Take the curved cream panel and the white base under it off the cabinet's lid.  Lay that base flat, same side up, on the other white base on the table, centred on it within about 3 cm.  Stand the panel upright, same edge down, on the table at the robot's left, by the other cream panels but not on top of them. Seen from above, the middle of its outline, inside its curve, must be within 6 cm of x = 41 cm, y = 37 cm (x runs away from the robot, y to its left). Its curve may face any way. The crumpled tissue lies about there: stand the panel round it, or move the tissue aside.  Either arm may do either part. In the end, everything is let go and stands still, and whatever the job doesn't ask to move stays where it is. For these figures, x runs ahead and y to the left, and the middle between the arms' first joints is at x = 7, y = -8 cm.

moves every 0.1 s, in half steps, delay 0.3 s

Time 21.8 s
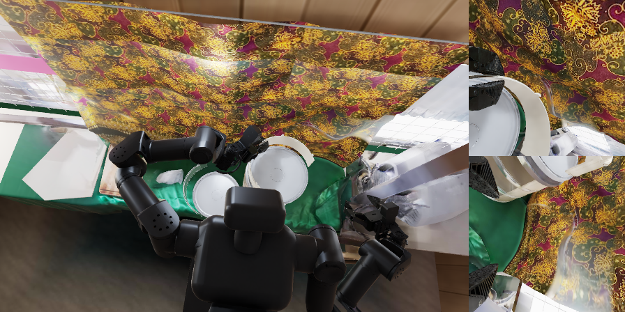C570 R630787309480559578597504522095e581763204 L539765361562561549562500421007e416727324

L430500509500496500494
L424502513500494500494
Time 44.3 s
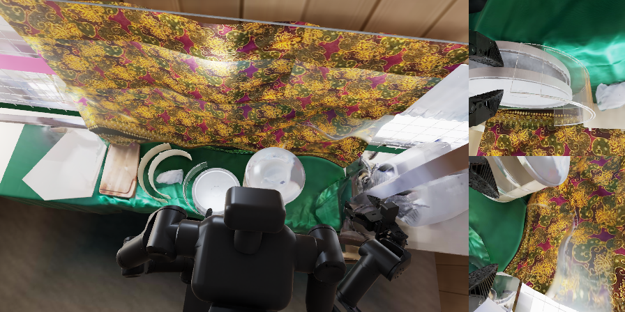C570 R630787309480559578597504522095e581763204 L477864307521548585511412546036e415767247

L489506463
L488472459
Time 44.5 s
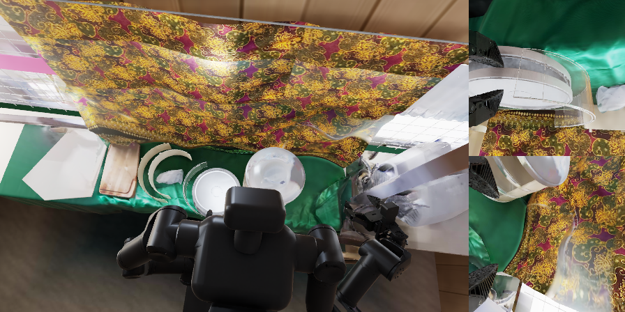C570 R630787309480559578597504522095e581763204 L477865304521547586511412546036e416767246

L489438461
L493408463
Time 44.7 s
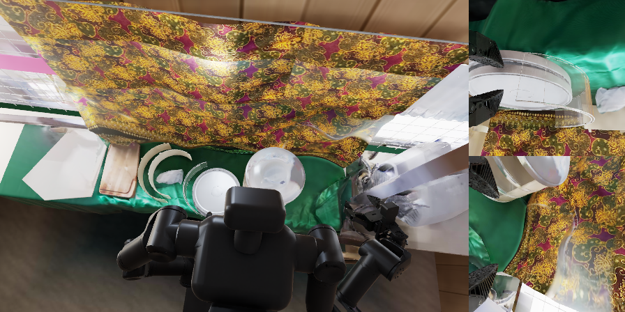C570 R630787309480559578597504522095e581763204 L477865302521547586511412546036e415767245

L495396464
L499436476
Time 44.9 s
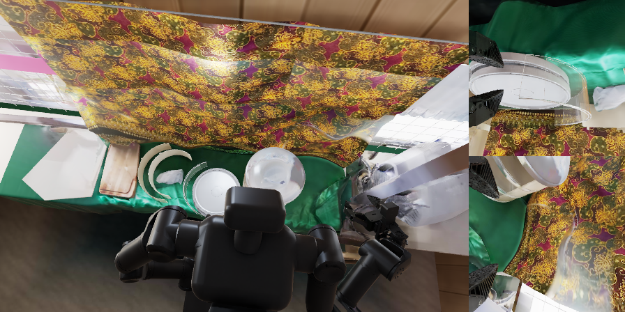C570 R630787309480559578597504522095e581763204 L475861298521547586512412546036e413765243

L501482486
hold
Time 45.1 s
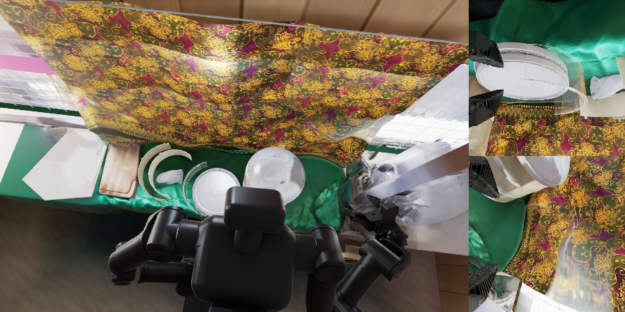C570 R630787309480559578597504522095e581763204 L474851296521547586512412545036e409761242

hold
hold
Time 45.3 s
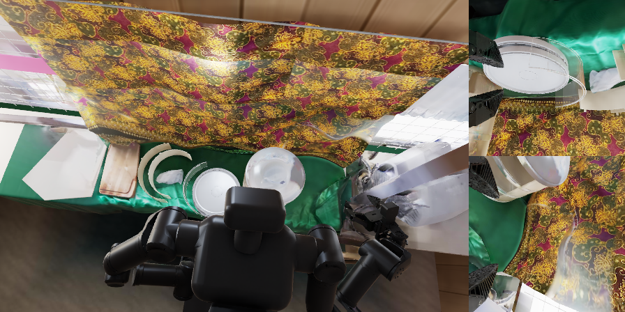C570 R630787309480559578597504522095e581763204 L475845294521548585511412546036e406758241

hold
hold
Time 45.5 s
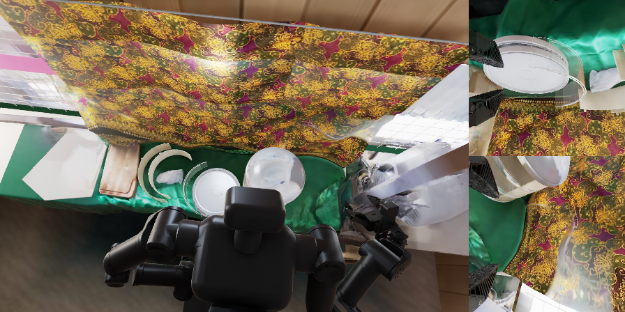C570 R630787309480559578597504522095e581763204 L475845294521548585511412546036e406758241

hold
hold
hold
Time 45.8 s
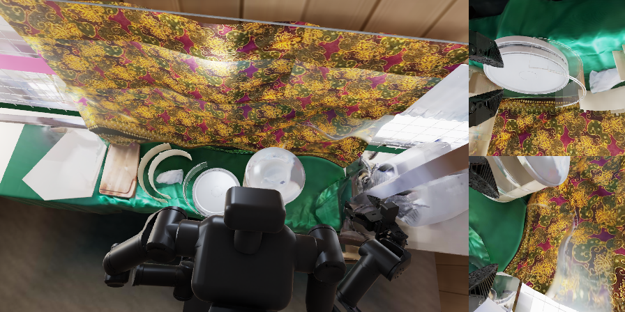C570 R630787309480559578597504522095e581763204 L475845293521548585511412546036e406758241

hold
hold
